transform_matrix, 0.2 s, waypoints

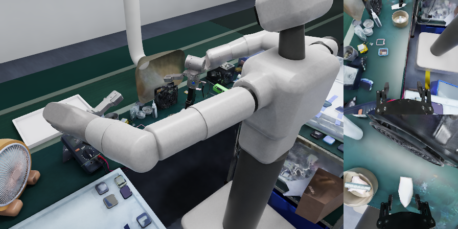R 438 -22 40, 6 3 -100, 45 -89 0, 56. L 356 430 151, 11 -61 -79, -99 -16 -1, 70. Camera -321 717 847, 60 -49 -63, -63 -77 0
right matrix: 0.890 0.452 0.063 0.438 0.451 -0.892 0.033 -0.022 0.071 -0.001 -0.997 0.040; gripper: 0.056
left matrix: 0.123 -0.986 0.109 0.356 -0.776 -0.164 -0.609 0.430 0.619 -0.010 -0.786 0.151; gripper: 0.070

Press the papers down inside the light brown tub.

right matrix: 0.903 0.427 0.051 0.440 0.427 -0.904 0.026 -0.033 0.057 -0.002 -0.998 0.033; gripper: 0.057
left matrix: 0.123 -0.986 0.110 0.356 -0.776 -0.165 -0.609 0.430 0.619 -0.010 -0.786 0.151
